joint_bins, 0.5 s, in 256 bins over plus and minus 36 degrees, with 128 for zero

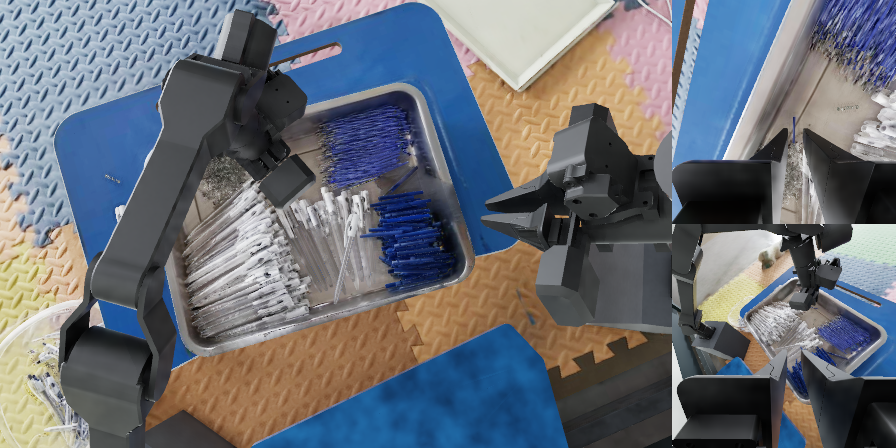R joints 1 70 73 -44 0 22, 169 -91 273, 37 67 -65, 70 -66 -29, 13. L joints 18 138 124 -69 4 33, 383 87 42, 4 -12 -99, -95 -32 0, 14. Camera 137 81 761, 16 -7 -98, -38 -92 0

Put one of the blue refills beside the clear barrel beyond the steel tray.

128 128 128 128 128 128 41 128 128 121 135 128 128 40
